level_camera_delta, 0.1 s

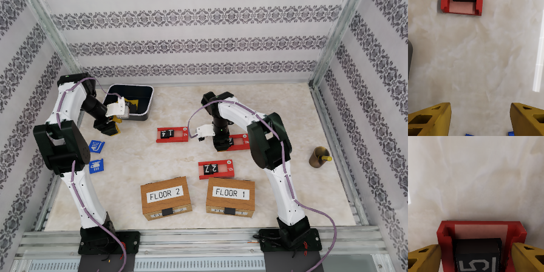R 44 863 551, 1 100 0, -11 1 99, 54. L -356 759 564, 37 93 3, 11 -1 -99, 46. Camera 893, -2 83 56, 100 3 0

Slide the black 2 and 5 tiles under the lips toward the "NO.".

R500500500500500500497 L500500500500500500501
